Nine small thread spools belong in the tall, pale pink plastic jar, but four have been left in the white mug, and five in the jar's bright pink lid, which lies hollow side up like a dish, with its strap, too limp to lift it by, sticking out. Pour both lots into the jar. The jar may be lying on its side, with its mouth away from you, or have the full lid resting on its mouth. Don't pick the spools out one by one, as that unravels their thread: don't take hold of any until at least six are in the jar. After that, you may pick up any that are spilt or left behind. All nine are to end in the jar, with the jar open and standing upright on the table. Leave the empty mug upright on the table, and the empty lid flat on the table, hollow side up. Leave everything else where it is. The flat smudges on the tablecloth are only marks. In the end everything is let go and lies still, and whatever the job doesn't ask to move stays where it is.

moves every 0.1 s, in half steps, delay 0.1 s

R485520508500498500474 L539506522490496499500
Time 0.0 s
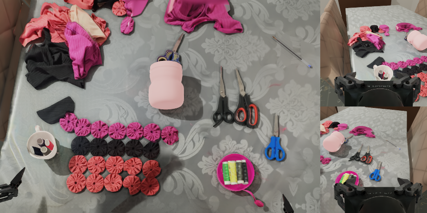C572 R579748283484560579598498521102e563706138 L408747299527557578595500468102e394699151

R468542516500498502474 L579512541480494498500
R458552519500498504460 L613502555479496496500e307452636
R458552519500498502471e523504509 L610512545476498501500e291430694
R458554521498496502464e529502511 L610522545472496501500e331460741
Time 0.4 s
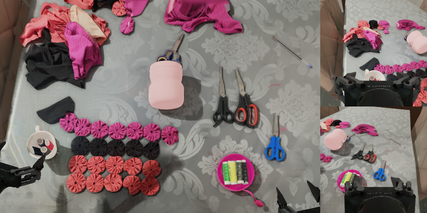C572 R573755287484559579598498522066e563708140 L421749307524565572596494474102e376698168

R456556517498494502477 L616522547470494502500e391504767
R460554519500496502476 L613522549468494504500e459546763
R458554519498498504486 L605522552470494506500e515570742
R458554519498498504483 L606520558472494503500e559584723
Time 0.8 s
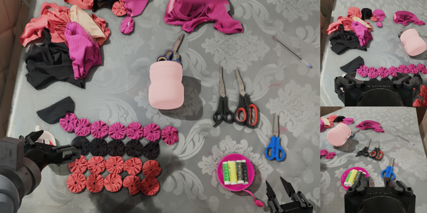C572 R565766290481560578597499524031e566711143 L442752315522577560597488480102e359701210

R458552521500498502489e513520521 L614518561472494503500e595588706
R475534511500498502493e516508512 L614514565472494501500e615574686
R488514501 L606512564476494499500
L592516560476490501500
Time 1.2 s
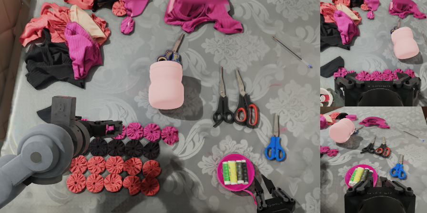C572 R559774293479559578597501526018e567714146 L464755326519587545598485487102e375714247

L595518555476490499500e560440650
L586516560478490503500
L587520558476492503500
L591520556474492501500e596454597
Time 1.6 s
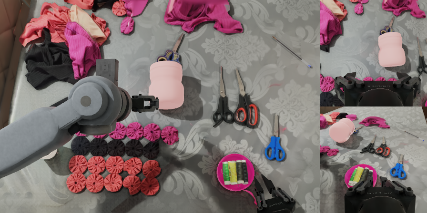C572 R559774293479559578597501526017e567714146 L484758336518594530598483496102e392708274

Re514494500 L586518560476488501500
Re514494500 L547514541486492502500
L508510515494496503500e518488514
L492506503e495490505
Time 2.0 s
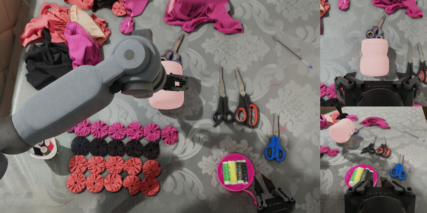C572 R559773294479559578597501526017e569713146 L498760344517597518598482503102e408703287

hold
hold
hold
hold
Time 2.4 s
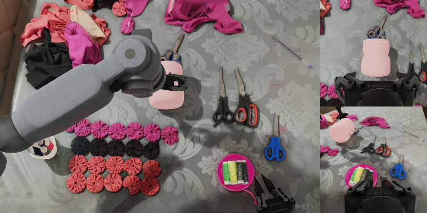C572 R559774293479559578597501526017e569714146 L498761345516597518598483503102e408702288

R495514525 L502512530500502500500
R488526552 L505522558
R488532550 L504532566500502500500e521468526
R492534535 L503536560e517464526
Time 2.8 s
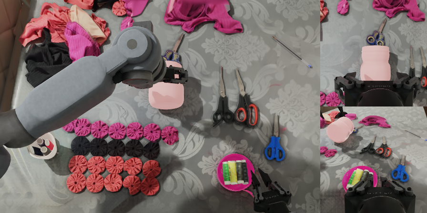C572 R558777299479559578597501526017e569718151 L499763352517597518598482501102e410701289

R498534516 L499548542
R499528508 L505556524
R500516502500502500483 L509554505e513490509
R500506502500502500483 L508544503e508478513
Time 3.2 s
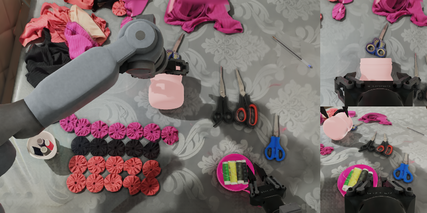C572 R557783302479559578597501526014e570721155 L500773359518597518598482501102e413697292

R500500502500500500490e510496501 L501520506500502502460
Re512496501 L498506504500502500460
L504498500500502500460
L502500500500500500460e499484508
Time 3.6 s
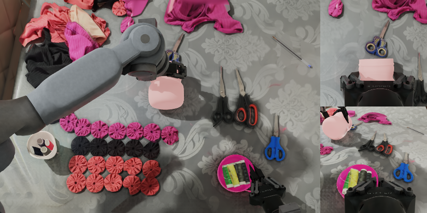C572 R557783302479559578597501526004e571721155 L500777360517597518598482500086e414695294

L502500500500500500460e499484506
L498498502500500500460
hold
hold
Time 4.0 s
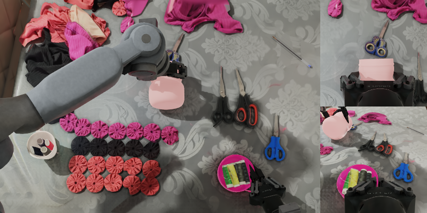C572 R557783303479559578597501526004e570721155 L501776360517597518598482500086e414693294

hold
hold
hold
hold
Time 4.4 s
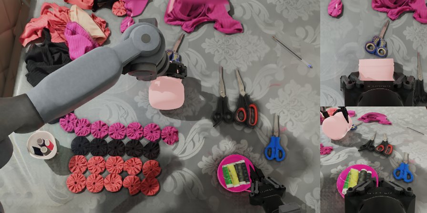C572 R557783303479559578597501526004e571721155 L501777360517597517598482500086e413693294

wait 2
L500474502514500500490
L500446502528500501490
L509442493538504501490
L517452488540506501490
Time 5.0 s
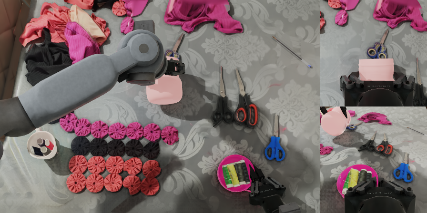C572 R557783303479559578597501526004e571721155 L499770362516594531599483500086e408692293

L514466482542506501490e464504484
L512470484544506501490
L512476482542506501490
L514480482542504501490
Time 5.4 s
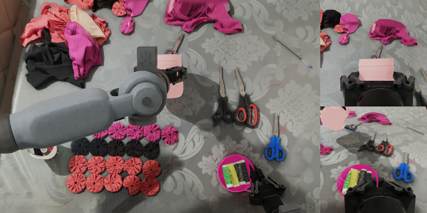C572 R557783303479559578597501526004e571721155 L500762362515579559599486494086e402693290

L510486485544504501490
L508492485542504501490
L504500485542502501490e501546474
L505504489542502501490e509552471
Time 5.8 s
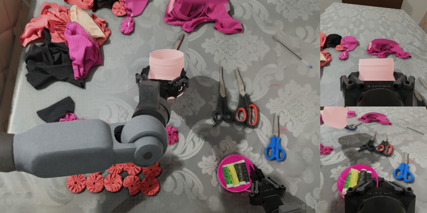C572 R557783303479559578597501526004e571721155 L501758362515555582599490488086e400698287

L508514485541502503490
L503512492543500503490
L503514494543502503490
L499520494541500503490e522558463
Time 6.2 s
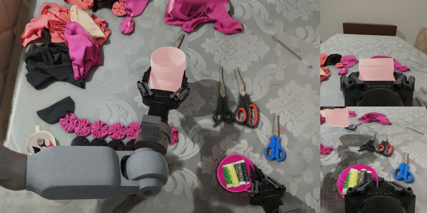C572 R557783303479559578597501526004e571721155 L502757361516525595599495484086e403707282

L498522498529500503490e520554461
L496530496516498502490
L496518504510498501490
L502524500
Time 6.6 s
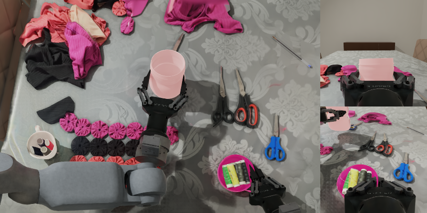C572 R557783303479559578597501526004e571721155 L501761361516507598599500484086e406716277

L502516498e500518482
L504506498e498516484
hold
hold
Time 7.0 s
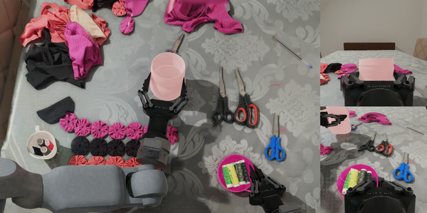C572 R557783303479559578597501526004e571721155 L502764360516507598599500484086e407718274

hold
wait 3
L500500496500500500514
L499502494500500500509
L499500492500500500512
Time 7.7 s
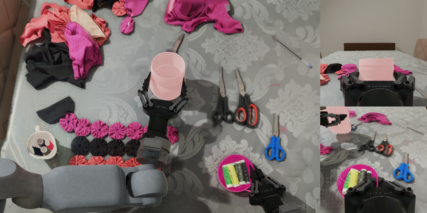C572 R557783303479559578597501526004e571721155 L502763360516506598599500484090e407719274

L499500490500500500505
L497496474500500500506e485518474
L493494461e479524462
L491492439
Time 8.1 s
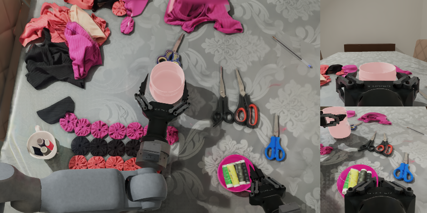C572 R557783303479559578597501526004e571721155 L501762357516506599599501484099e406720271

L490482429
L492480414e467526441
L491480406e465536422
L491490441
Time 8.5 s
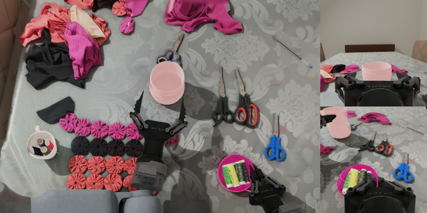C572 R557783303479559578597501526004e571721155 L499759343516505599599501484101e401724263

L498494480
L498496502
hold
hold
